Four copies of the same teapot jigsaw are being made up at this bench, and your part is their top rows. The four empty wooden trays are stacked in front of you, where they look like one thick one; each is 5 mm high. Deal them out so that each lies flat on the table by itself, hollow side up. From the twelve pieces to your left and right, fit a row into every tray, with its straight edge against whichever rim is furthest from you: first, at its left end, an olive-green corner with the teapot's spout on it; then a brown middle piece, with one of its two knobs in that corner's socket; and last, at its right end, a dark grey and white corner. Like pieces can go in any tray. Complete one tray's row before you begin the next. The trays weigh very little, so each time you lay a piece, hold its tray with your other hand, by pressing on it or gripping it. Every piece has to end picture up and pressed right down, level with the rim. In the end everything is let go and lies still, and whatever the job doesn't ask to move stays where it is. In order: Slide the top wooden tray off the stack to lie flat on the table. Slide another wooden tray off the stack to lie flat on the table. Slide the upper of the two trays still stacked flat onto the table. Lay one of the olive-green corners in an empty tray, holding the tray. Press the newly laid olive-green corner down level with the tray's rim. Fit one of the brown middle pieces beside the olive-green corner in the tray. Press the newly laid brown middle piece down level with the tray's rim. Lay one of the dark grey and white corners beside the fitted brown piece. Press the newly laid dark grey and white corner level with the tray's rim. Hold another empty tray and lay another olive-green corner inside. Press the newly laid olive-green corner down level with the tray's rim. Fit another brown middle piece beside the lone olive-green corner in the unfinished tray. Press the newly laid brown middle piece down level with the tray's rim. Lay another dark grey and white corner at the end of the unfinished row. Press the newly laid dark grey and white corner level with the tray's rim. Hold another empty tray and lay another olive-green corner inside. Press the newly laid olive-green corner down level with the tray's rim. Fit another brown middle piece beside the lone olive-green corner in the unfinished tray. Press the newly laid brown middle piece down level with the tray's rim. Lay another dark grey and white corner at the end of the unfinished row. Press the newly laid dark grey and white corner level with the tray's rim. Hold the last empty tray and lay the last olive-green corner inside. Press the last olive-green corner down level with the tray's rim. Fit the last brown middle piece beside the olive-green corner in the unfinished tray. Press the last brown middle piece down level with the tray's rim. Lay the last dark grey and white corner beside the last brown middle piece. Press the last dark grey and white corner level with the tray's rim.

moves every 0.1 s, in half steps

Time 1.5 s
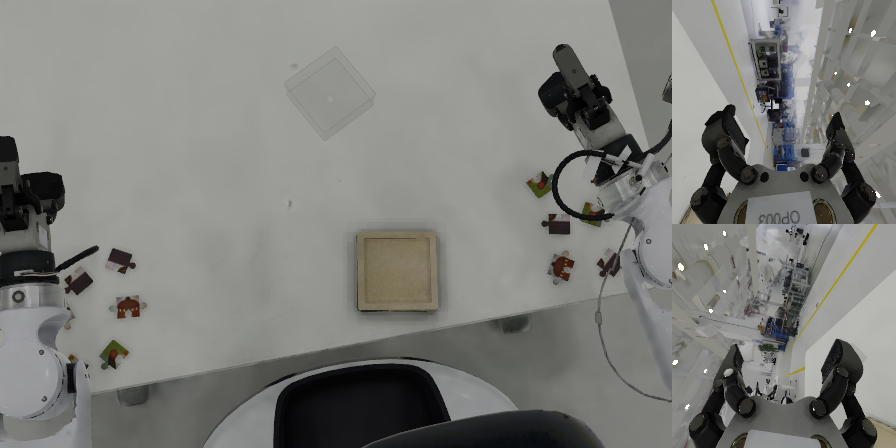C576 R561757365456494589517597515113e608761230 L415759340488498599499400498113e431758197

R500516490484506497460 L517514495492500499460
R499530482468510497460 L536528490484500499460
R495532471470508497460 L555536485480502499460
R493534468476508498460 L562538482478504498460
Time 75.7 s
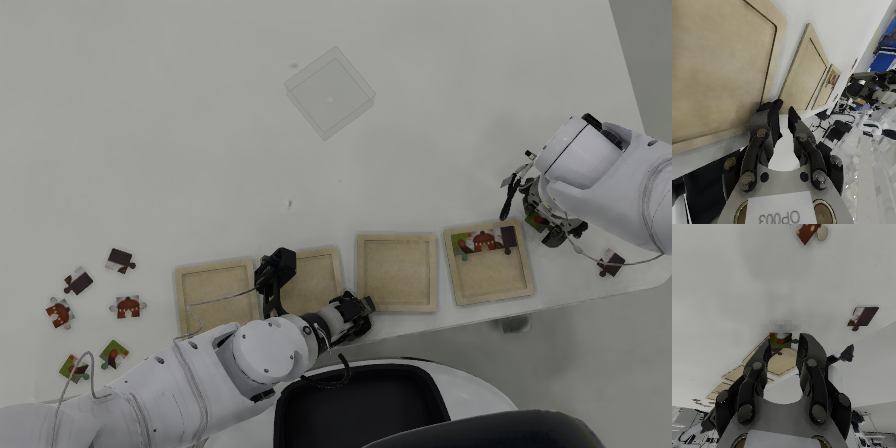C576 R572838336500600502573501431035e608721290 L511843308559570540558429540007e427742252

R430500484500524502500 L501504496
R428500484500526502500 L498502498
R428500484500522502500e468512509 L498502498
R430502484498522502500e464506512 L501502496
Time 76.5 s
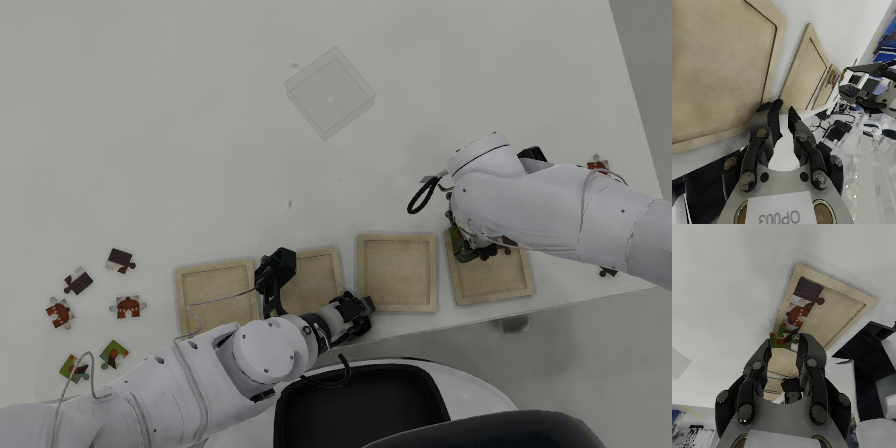C576 R545838330500600502542502409035e596729291 L511843308559570540558429540006e427742252

R433500487500524500500 L498502498
R431500487500522500500e453512504 L501502496
R429500486500524502500 L500502498
R433500487500522500500 L500502498
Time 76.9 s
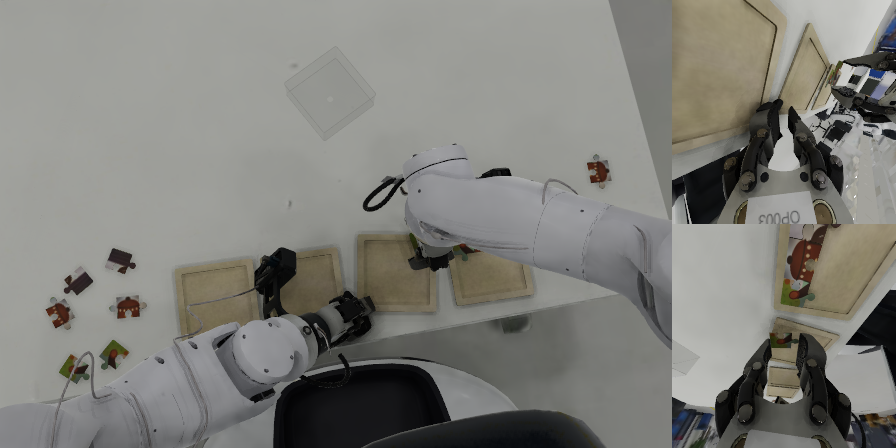C576 R531838328500600502525502403035e587732291 L511843308559570540558429540006e427742252

R441506488500522500500 L498502498
R447508489498522502500 L498502498
R457508489498520500500 L501502496
R468506495500516500500 L501502496
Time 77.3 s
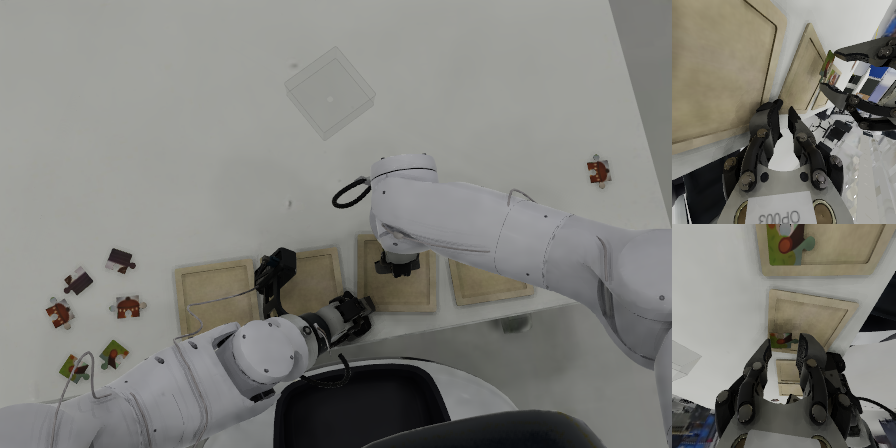C576 R521839326500600502510502401035e578735290 L511843308559570540558429540006e427742252

R473508493500512500500 L500502498
R480508497500510500500 L500502498
R481506495498508500500 L498502498
R485504495498510500500 L498502498
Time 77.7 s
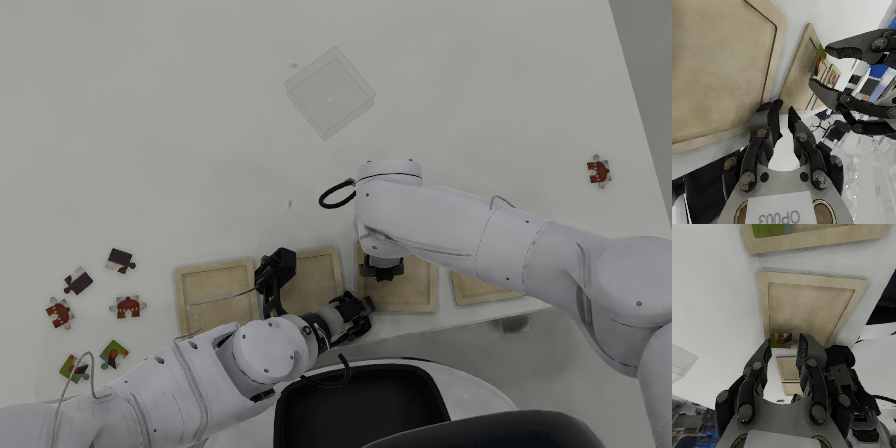C576 R517841325501600502503502400035e574737288 L511843308559570540558429540006e427742252

R486504498500508500500 L501502496
R494508499 L501502496
R500510500 L500502498
R502510500 L500502498
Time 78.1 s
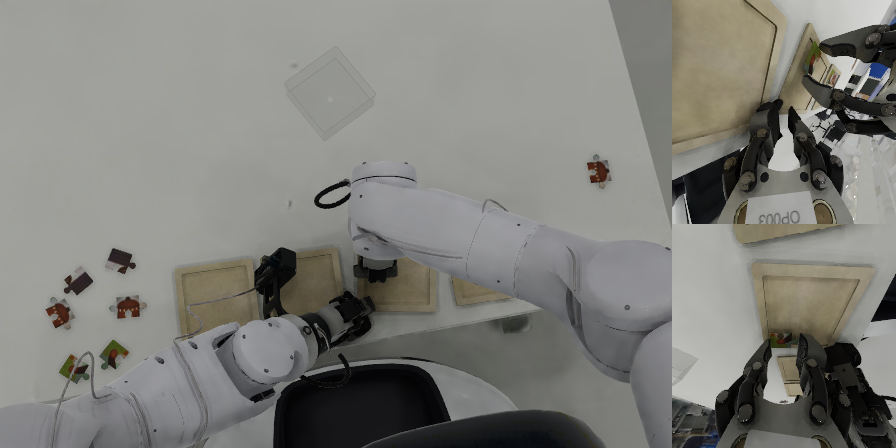C576 R515842325501600502500502400035e572737288 L511843308559570540558429540006e427742252

R502510500 L498502498
R500506500 L498502498
L501502496
L500502498
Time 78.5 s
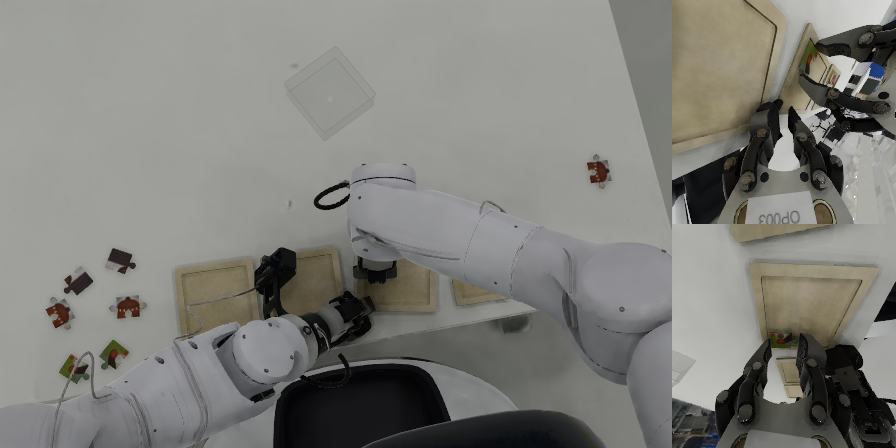C576 R515843325501600502500502400035e571738287 L511843308559570540558429540006e427742252

L500502498
L498502498
L498502498
L501502496
L501502496
L500502498
L500502498
L498502498
L498502498
L501502496
R504498501500504500500 L501502496
R506496501500506500500 L500502498
R506498501 L500502498
R502502500 L498502498
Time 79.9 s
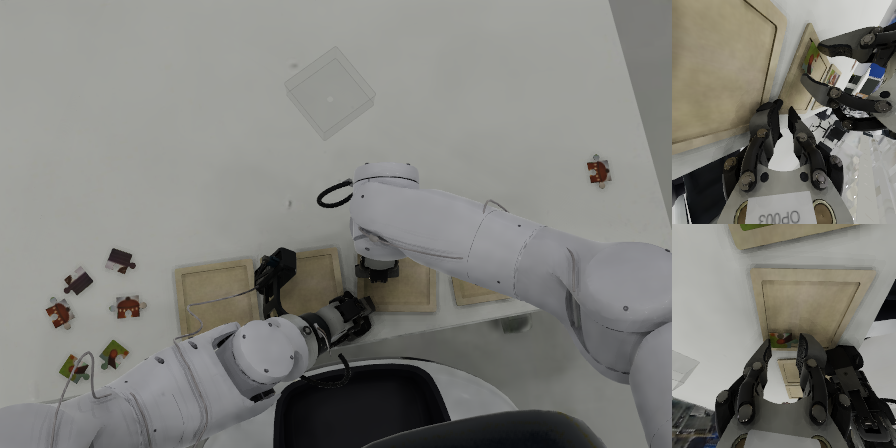C576 R516843325501600502498502400035e571738287 L511843308559570540558429540006e427742252

L498502498
L501502496
L501502496
L500502498
L500502498
L498502498
L498502498
L501502496
L500502498
L500502498
L498502498
L498502498
L500502498
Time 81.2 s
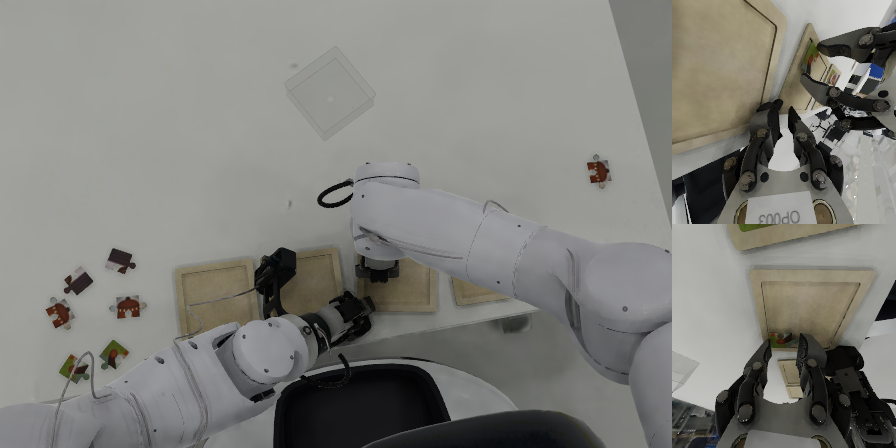C576 R516843325501600502497502400035e571738287 L511843308559570540558429540006e427742252

R500500500500500500514 L500504498
R500500500500500500507 L498506498
L498506498
L499506496
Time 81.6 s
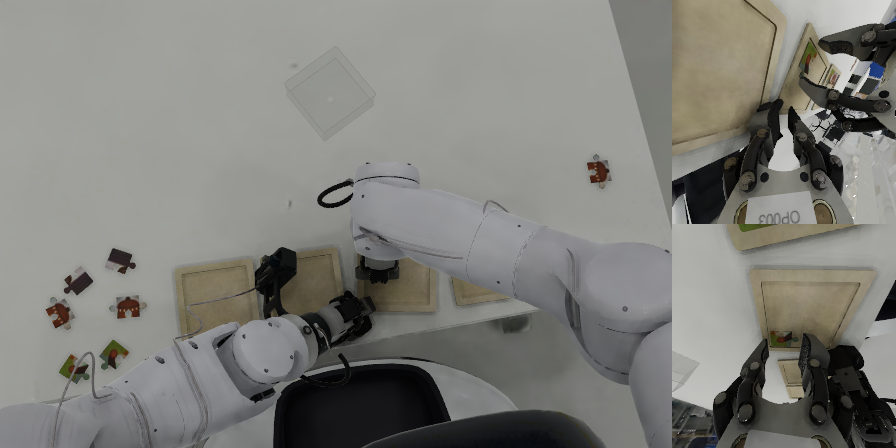C576 R516843325501600502497502400043e571738287 L511843308559570540558429540006e427742252

R502494502 L499504496
R502488502 L498504498
R500488488494502501500 L499504496
R499492471488504500500 L499504496
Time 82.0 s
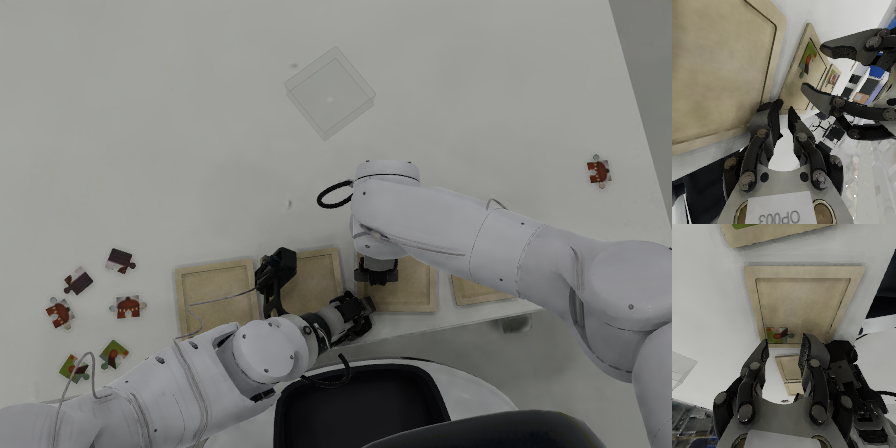C576 R516841323500600498496498400042e572738288 L511843308559570540558429540006e427742252

R499500480492502501500 L498504498
R501508492 L499504496
R504510501 L499504496
R504510503 L498504498
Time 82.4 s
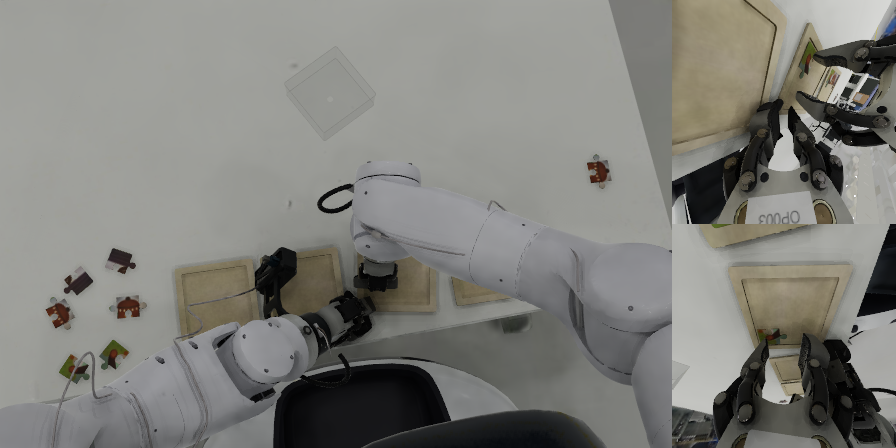C576 R515843321500600495496495400042e572738287 L511843308559570540558429540006e427742252

R502508502 L499504496
R502506502 L498504498
R503504507 L498504498
R502502511 L499504496
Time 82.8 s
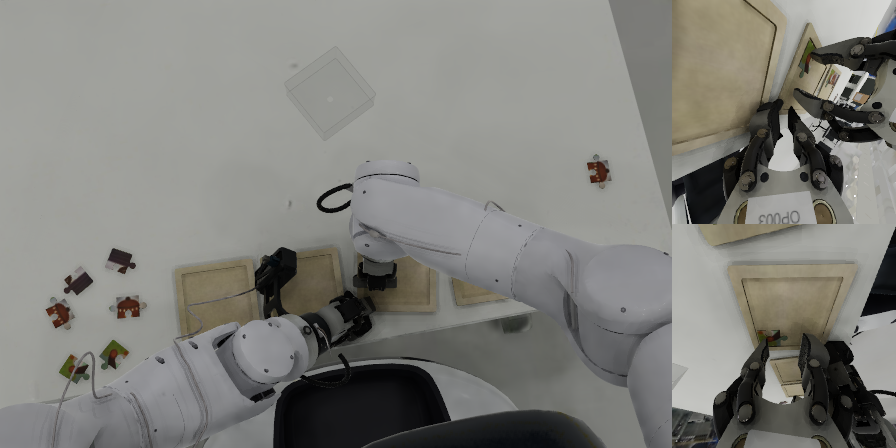C576 R515843321499600495496495400042e571738287 L511843308559570540558429540006e427742252

R499502508 L499504496
R497502506 L498504498
R495502503 L499504496
R493502503 L499504496
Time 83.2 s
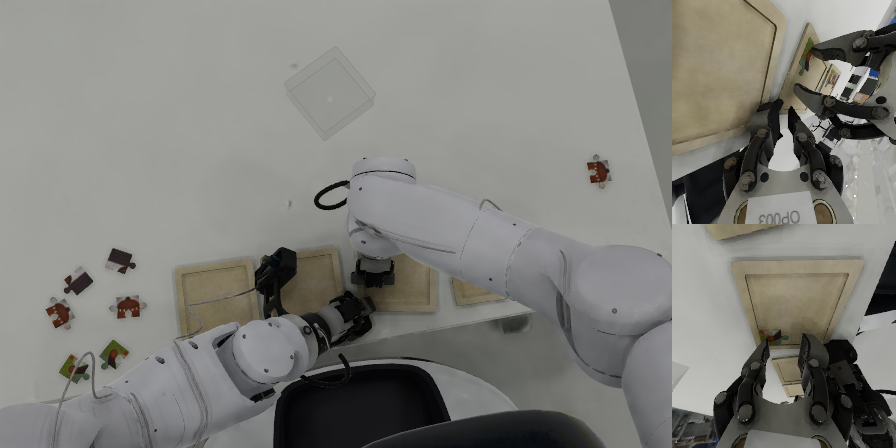C576 R514843322500600495496495400041e569738287 L511843308559570540558429540006e427742252

R493498507 L498504498
R492494511 L499504496
R494494511 L499504496
R498492512 L498504498
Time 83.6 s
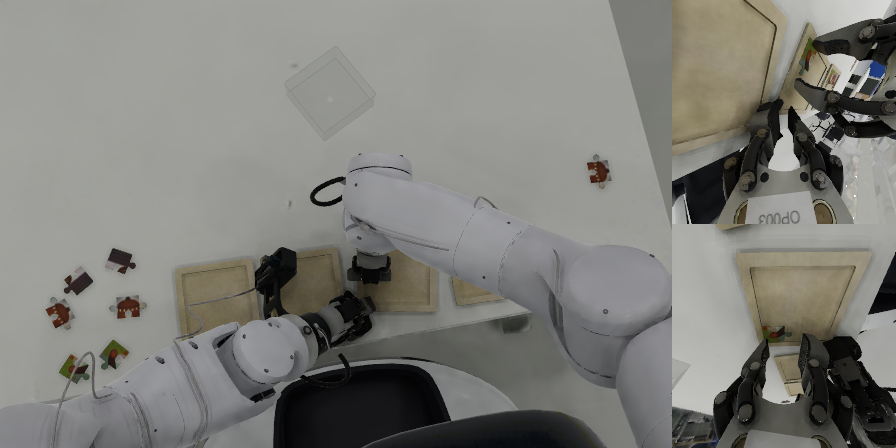C576 R513843323500600495496495400041e567738287 L511843308559570540558429540006e427742252

R500488510 L499504496
R502486512 L499502496
R502488512 L498502498
R505492509 L498502498
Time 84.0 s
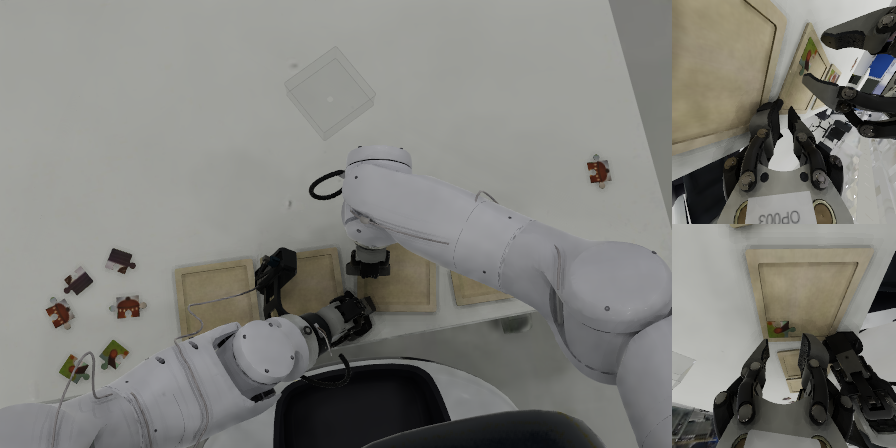C576 R513841325500600495496495400041e567737287 L511843308559570540558429540006e427742252

R503496507 L499502496
R503498505 L499502496
R504500503 L498502498
L498502498
L498502498
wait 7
R517490507500508498500
R535482512500516498500
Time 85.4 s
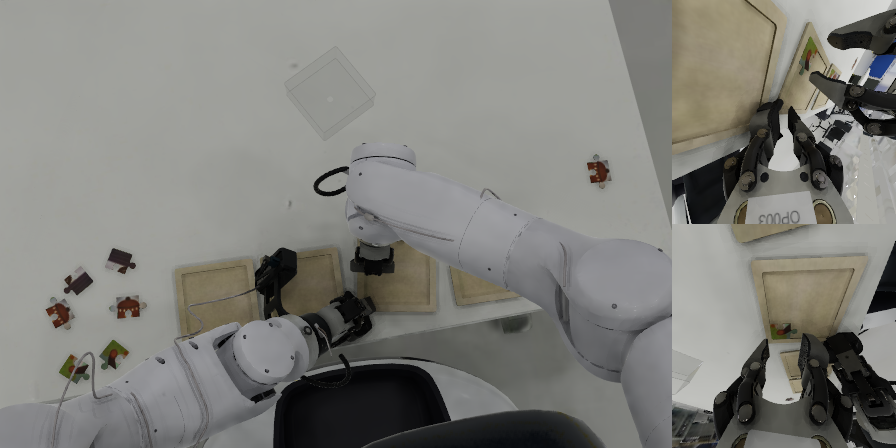C576 R515840326501600496494496400041e568737288 L511843308559570540558429540006e427742252

R552478519500524500500
R563480521502530500500
R554486519502526500500
R554492517500526502500
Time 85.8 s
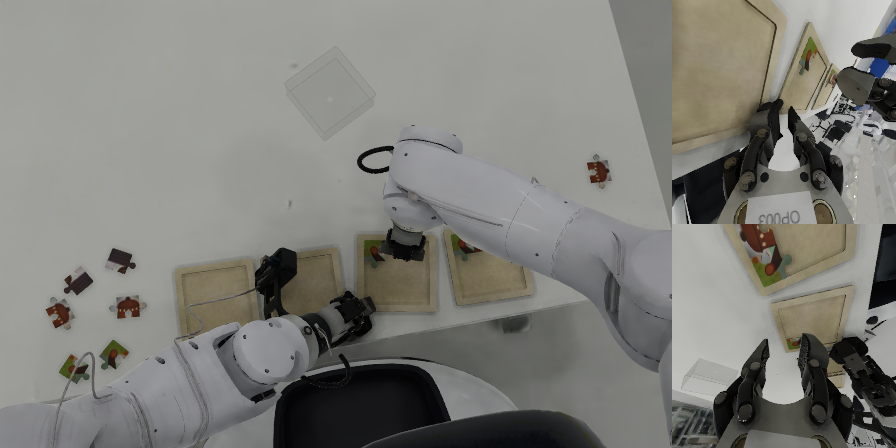C576 R527836330500600497473497404041e581735289 L511843308559570540558429540006e427742252

R560494518500530502500
R556498515500524500500
R555500513500526500500e538510488
R560502516500530500500e539512484
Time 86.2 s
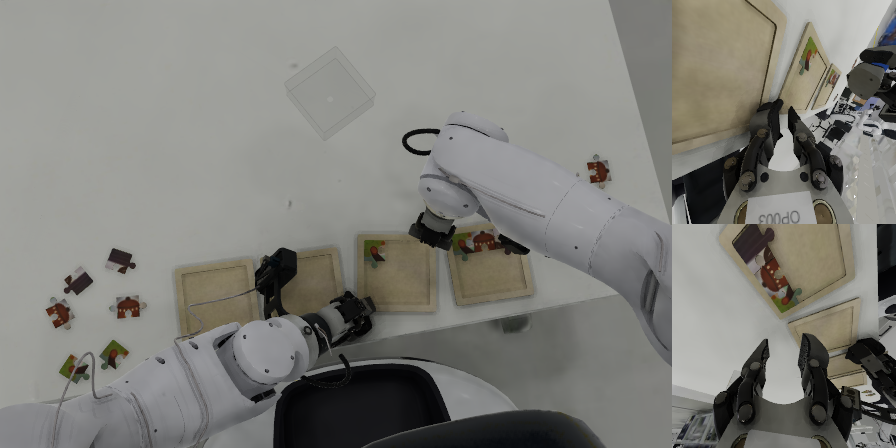C576 R538835334500600498454498411041e590736288 L511843308559570540558429540006e427742252

R555504513500526500500
R555502513500526500500
R558500516500530500500
R554502515500524500500
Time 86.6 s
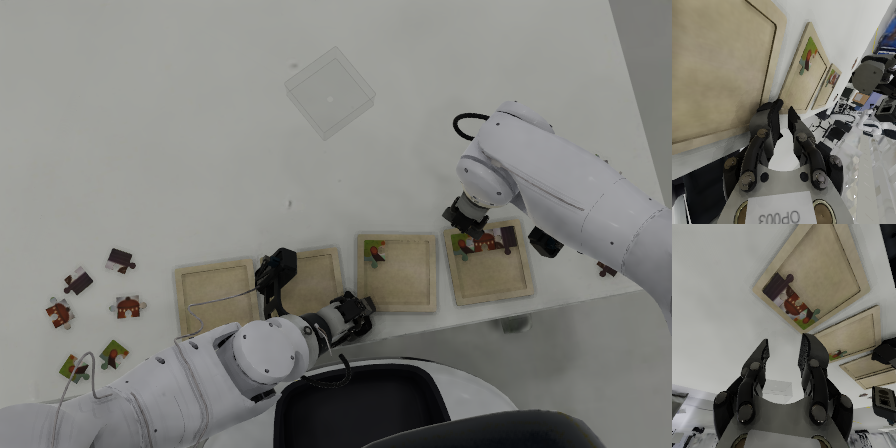C576 R548835337500600499439499421041e596736286 L511843308559570540558429540006e427742252

R554502515500524500500
R562502518500532500500
R556502517500526500500
R556504515502526500500
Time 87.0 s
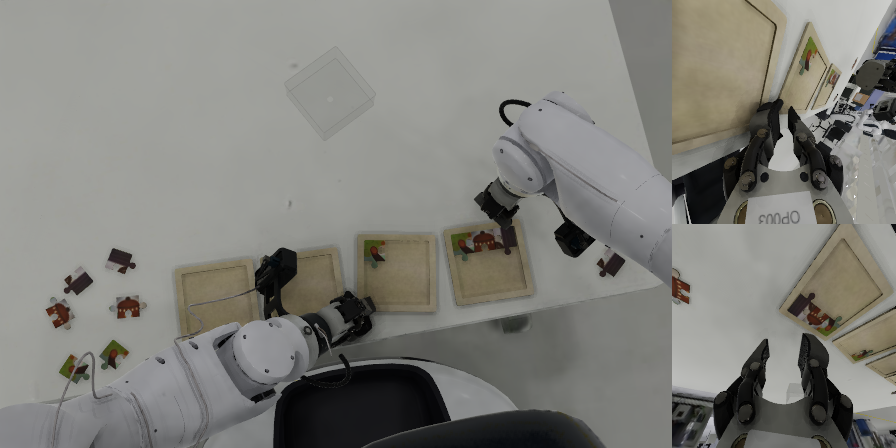C576 R560835341500600499424500435041e602736285 L511843308559570540558429540006e427742252

R560506518502532500500
R554506515500526500500
R554508517500524500500e509514485
R562512518502530500500e507516485
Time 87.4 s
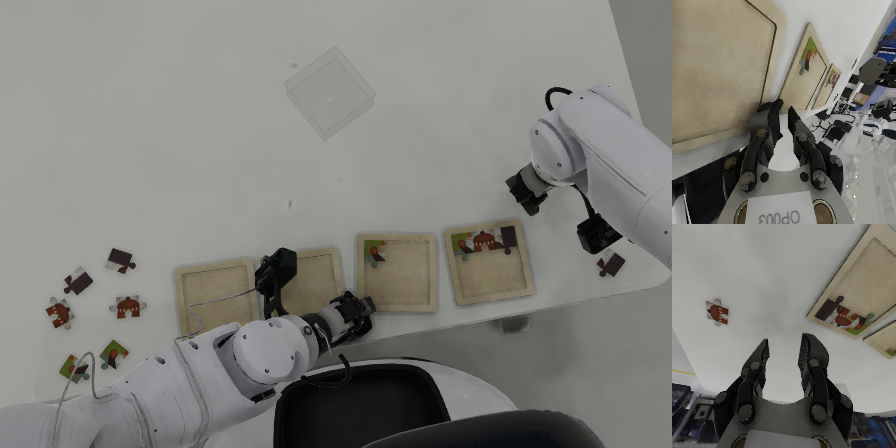C576 R572836345500600501413501451041e605736283 L511843308559570540558429540006e427742252

R551514511500528500500
R553512513500526500500
R558512520502530500500
R554512515500526500500
